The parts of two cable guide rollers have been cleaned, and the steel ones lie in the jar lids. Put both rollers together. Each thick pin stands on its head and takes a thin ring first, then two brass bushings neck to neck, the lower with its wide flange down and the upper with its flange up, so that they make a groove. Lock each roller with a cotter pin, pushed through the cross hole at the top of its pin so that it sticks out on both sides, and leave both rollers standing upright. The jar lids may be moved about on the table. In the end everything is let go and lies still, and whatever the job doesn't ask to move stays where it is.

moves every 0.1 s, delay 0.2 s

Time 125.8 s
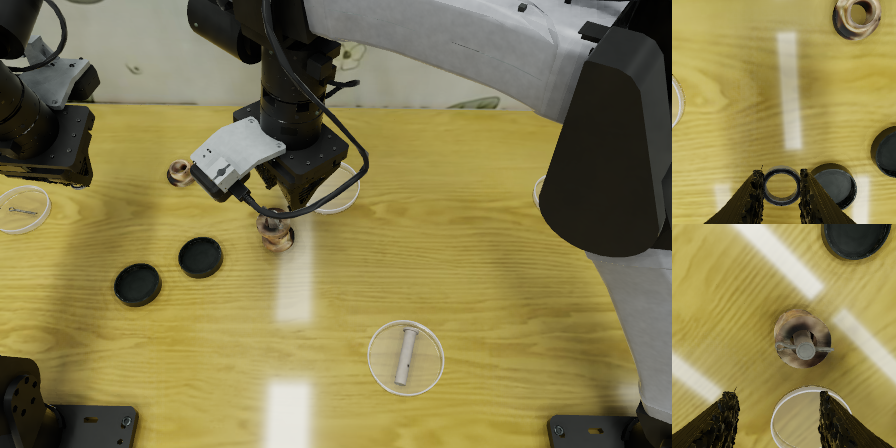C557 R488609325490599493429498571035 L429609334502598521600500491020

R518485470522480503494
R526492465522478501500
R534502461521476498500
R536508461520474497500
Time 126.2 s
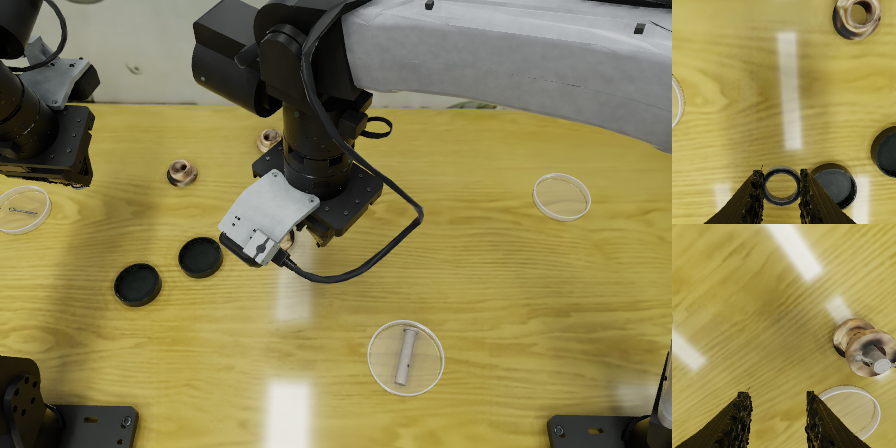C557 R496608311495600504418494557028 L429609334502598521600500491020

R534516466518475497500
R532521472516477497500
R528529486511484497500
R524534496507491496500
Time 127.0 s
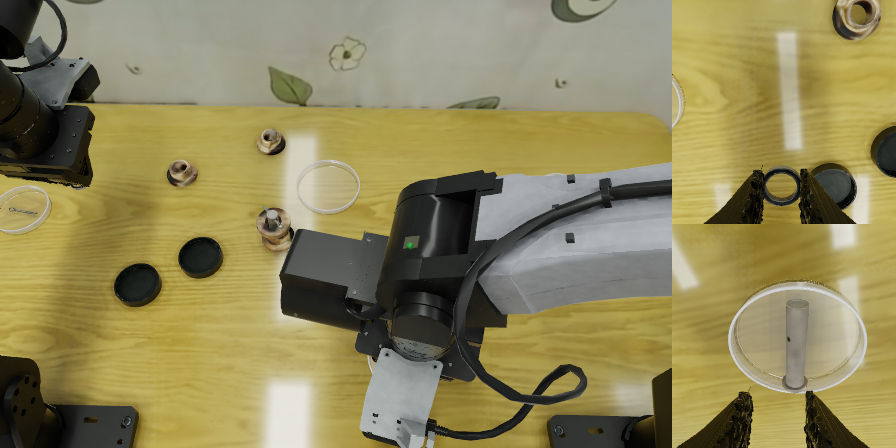C557 R519624291510598519404505527028 L429609334502598521600500491020

R497500505503498504500
R498499505503498503500
R498498504502498503500
R497497504502499503500
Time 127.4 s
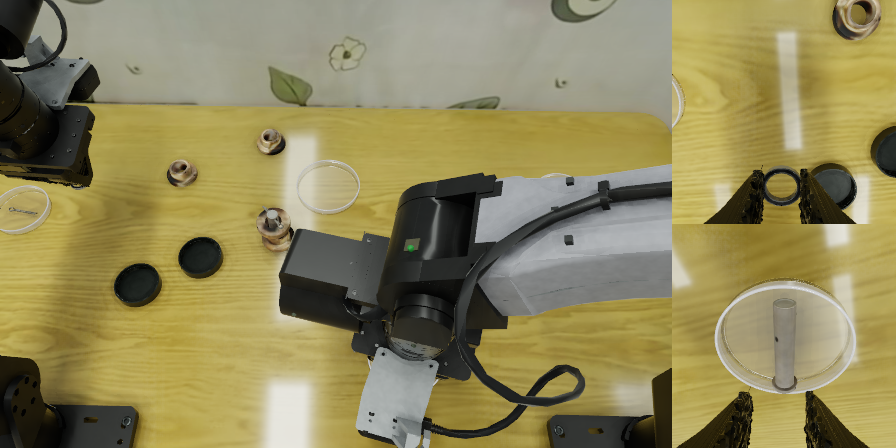C557 R518624292508598521404503526028 L429609334502598521600500491020

R498497502
hold
hold
hold
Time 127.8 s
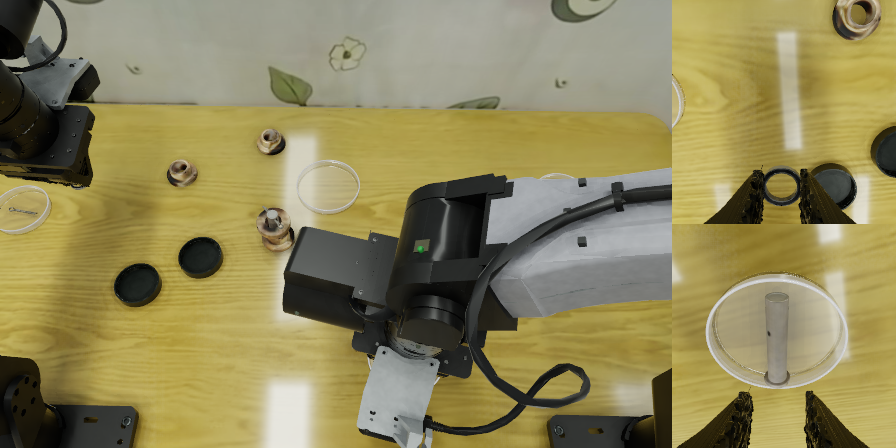C557 R517624293505597522403500525028 L429609334502598521600500491020

hold
R501507500
R501513499
R501521499
R499525499
R497525500
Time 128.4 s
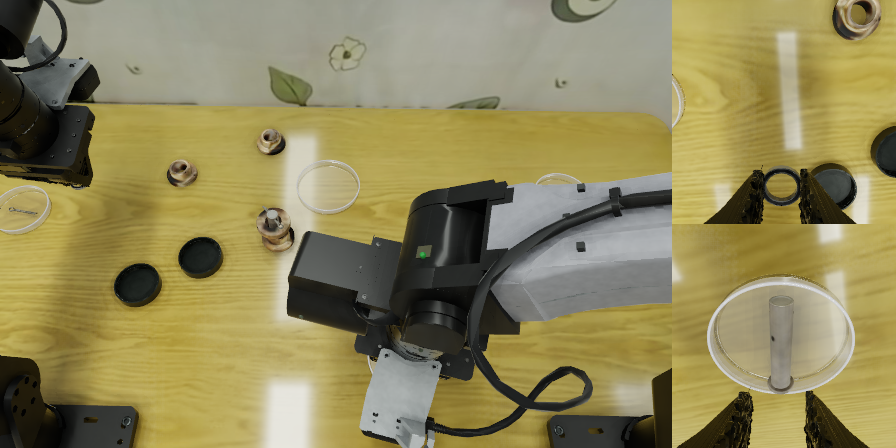C557 R518626293506597522403500525028 L429609334502598521600500491020

R496524500
R496518500
R497512500
R498508500
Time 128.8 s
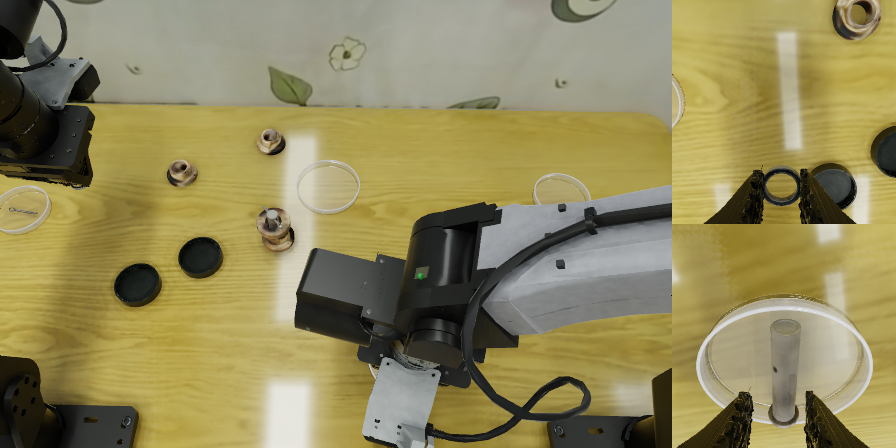C557 R518632293505597523403499525028 L429609334502598521600500491020

R499508499
R501508499
R501508499498501497500
R501506499
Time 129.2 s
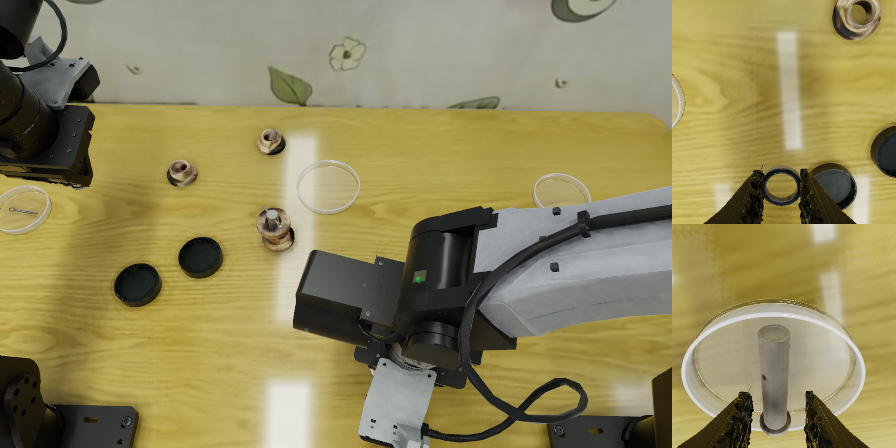C557 R517632293504597523403498525028 L429609334502598521600500491020

R500503499
hold
R498499499
R498499499
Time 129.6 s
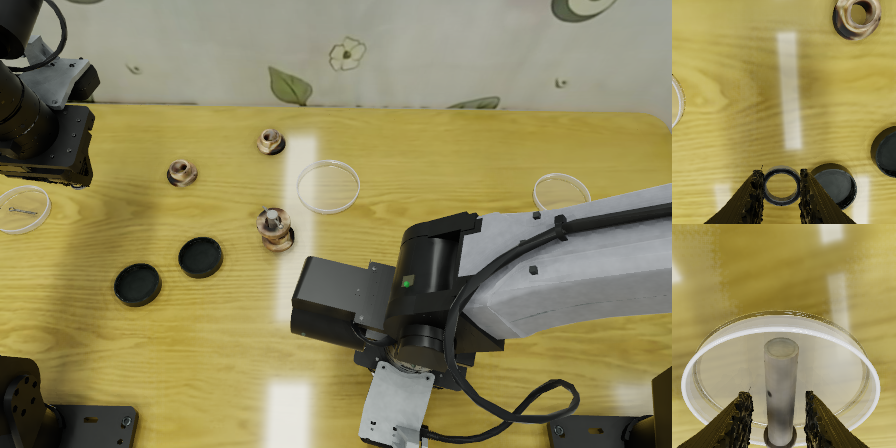C557 R518634293506597522403500525028 L429609334502598521600500491020

R499499499
R498499499
R499499500
R499499500
R498498500
R498499499
R499499499
R500499499
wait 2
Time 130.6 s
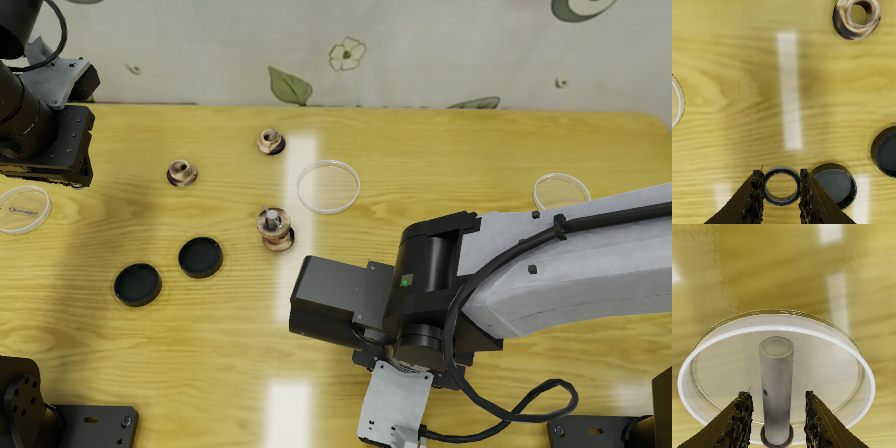C557 R518634293506597522403500525028 L429609334502598521600500491020

R500500500500500500473
R500501500500500500473
R500501500500500500489
R500501500500500500489
R500501500500500500489
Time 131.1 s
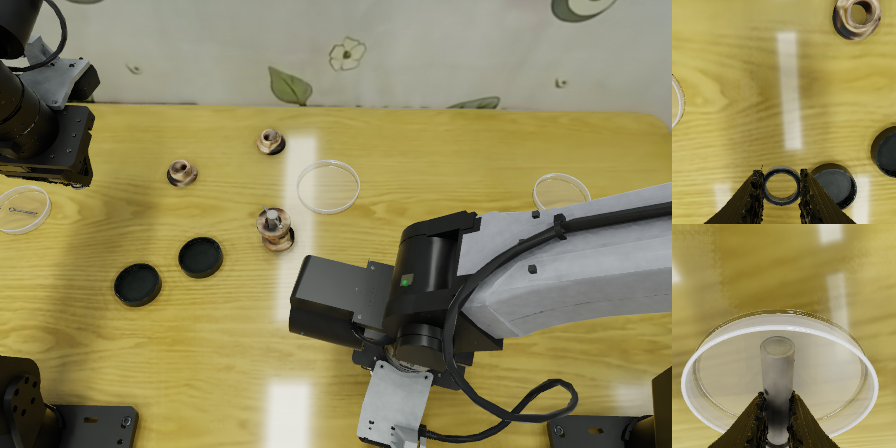C557 R518634293506597522403500525012 L429609334502598521600500491020

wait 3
R500495500
R500488500
R500475500
R501463500
R503462504497510507490
R506466509494520513490
